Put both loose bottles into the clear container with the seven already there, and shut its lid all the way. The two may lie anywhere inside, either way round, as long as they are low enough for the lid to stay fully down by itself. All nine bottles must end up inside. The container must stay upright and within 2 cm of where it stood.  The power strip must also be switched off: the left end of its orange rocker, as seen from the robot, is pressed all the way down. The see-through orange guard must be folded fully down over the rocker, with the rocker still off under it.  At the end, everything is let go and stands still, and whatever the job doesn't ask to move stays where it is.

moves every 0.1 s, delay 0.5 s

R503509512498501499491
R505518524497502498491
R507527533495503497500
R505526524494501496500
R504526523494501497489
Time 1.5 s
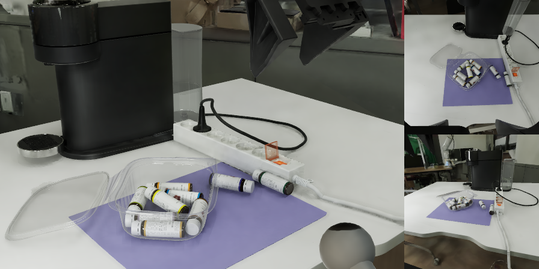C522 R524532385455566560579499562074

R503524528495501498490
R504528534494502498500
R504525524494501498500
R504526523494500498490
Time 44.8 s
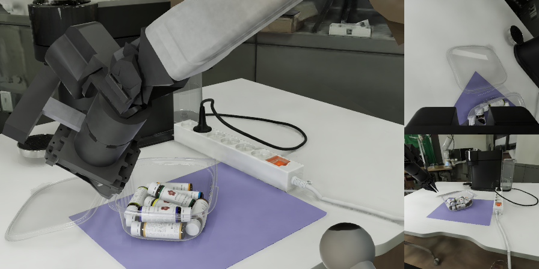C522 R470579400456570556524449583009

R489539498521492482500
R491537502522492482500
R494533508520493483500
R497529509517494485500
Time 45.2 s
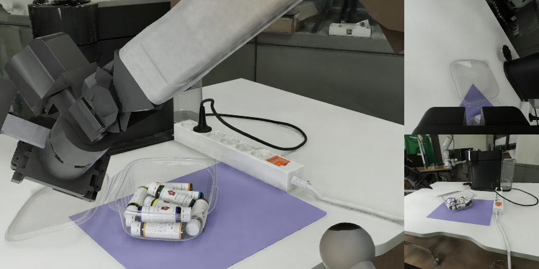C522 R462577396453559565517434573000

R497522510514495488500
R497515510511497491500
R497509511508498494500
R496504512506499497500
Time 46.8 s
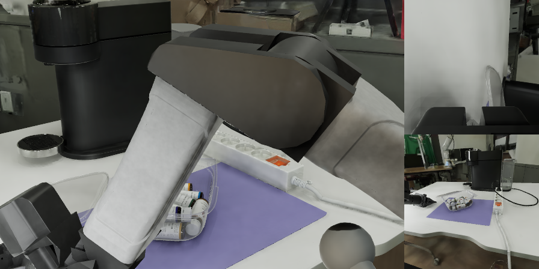C522 R455602399454545576483411543000

R499497505
R499498502
hold
hold
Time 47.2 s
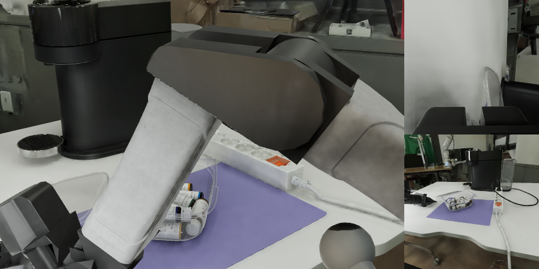C522 R454602400453544577484410542000

hold
hold
hold
R500500506
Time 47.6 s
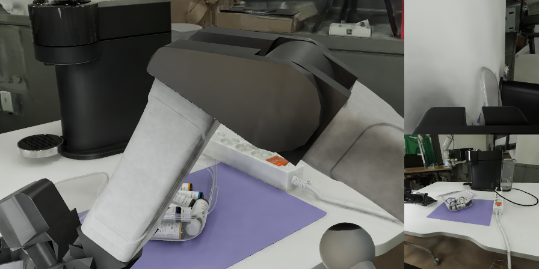C522 R453601401453543577486410541000

R500500513
R500500518
R501501521
R499494513502498501500
R496487504505497503500
R494477496511497506500
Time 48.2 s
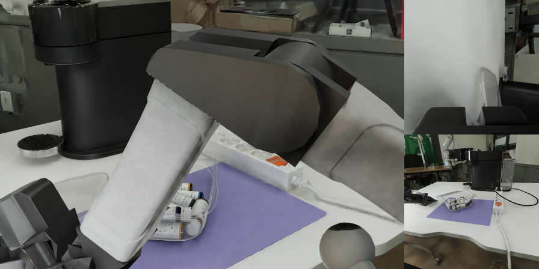C522 R453601402453542578486410541000

R497474492515497506500
R505471492516499504500
R508470490515500501500
R513468492508500497500
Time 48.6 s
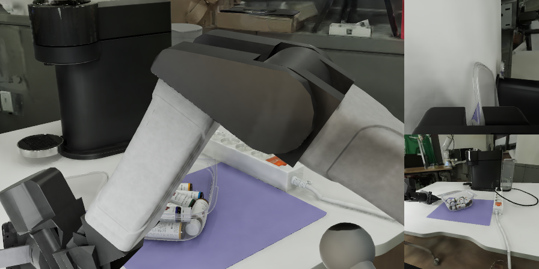C522 R453599408454539580490408538000

R518464496502500494500
R524456498496500494500
R524442500493499497500
R530442503490499499500
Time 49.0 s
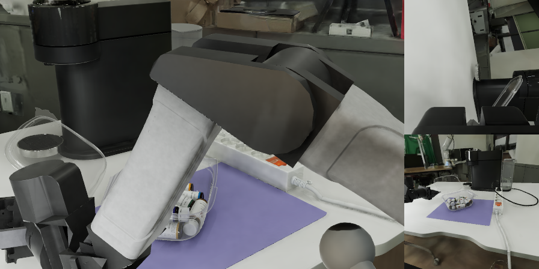C522 R451587410449516584504402522000

R537451505487499500500
R541472503486499499500
R542490501485499498500
R541503501489498500500
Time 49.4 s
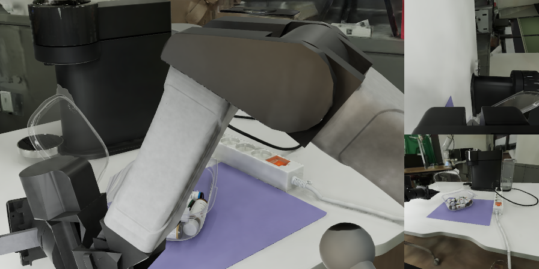C522 R457584408451523584492403522000

R540510501493497502500
R538513502496497503500
R534511502498497502500
R524504500499496502500
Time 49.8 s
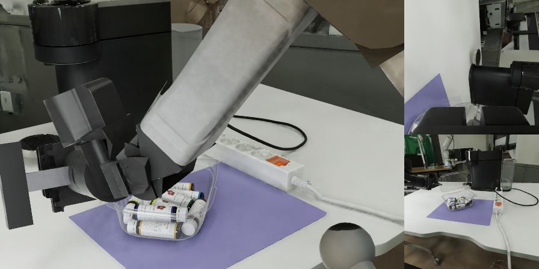C522 R469572410455537581485407534000

R516502498499496501500
R511503497499496501500
R511504497499496501500
R510505497499497501500
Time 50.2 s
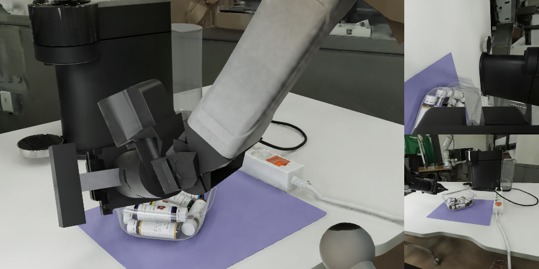C522 R483578413456543579485410541000

R509510496498497500500
R506512494498497499500
R506516493497497498500
R507520493497498497500
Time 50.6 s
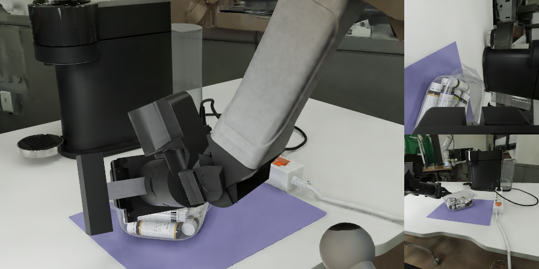C522 R488581415456542579486410541000

R507522493497498497500
R508521493497498497500
R508518493497498497500
R508514493497498498500
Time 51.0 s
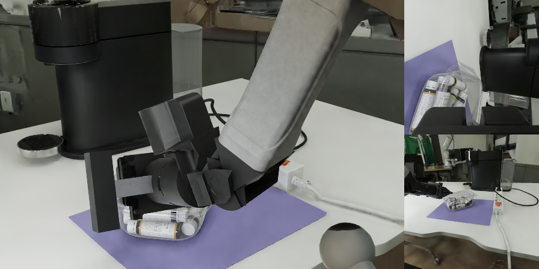C522 R489581416454540579488409539000

R506511493497498498500
R506510493497498498500
R506510493497498498500
R506510493497498498500
